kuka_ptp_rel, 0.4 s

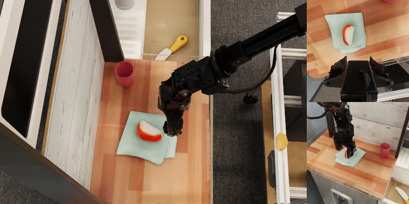R joints 13 19 26 1 45 27, 296 70 86, 0 0 -100, -25 -97 0, 48. Camera 317 322 782, 4 -37 -93, -100 -10 0

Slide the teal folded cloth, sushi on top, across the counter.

END
